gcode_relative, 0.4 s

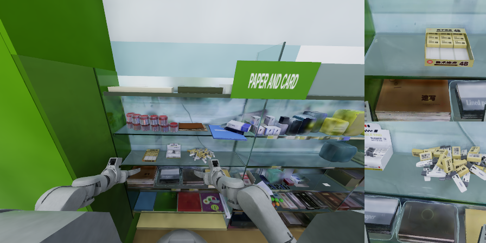R 300 -139 113, 81 12 -57, 14 -99 0, 119. L 298 363 124, 82 0 -57, 0 -100 0, 119. Base. Camera -231 25 675, 94 -1 -35, -1 -100 2

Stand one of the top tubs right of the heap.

T2 G91 G1 X0.0 Y0.0 Z0.0 A-0.1 B0.0 C-0.1 S118.9
M100 (base) 19.9 -1.1 -0.1
